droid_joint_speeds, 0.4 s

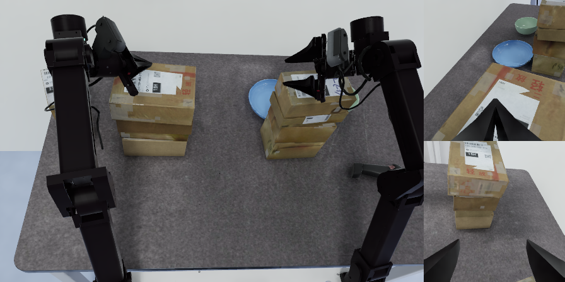R joints 8 115 135 -71 -50 -57, 428 -105 357, 28 82 -50, 96 -21 20, 64. L joints 10 112 125 -67 58 59, 460 231 339, 44 -78 -44, -89 -43 -13, 0. Camera -116 189 911, 53 -14 -84, -8 -99 11

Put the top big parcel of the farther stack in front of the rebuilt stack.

[0.25, 0.11, -0.02, 0.25, 0.07, 0.14, 0.29, 0.26, 0.10, 0.14, -0.19, 0.06, 0.14, 1.00]
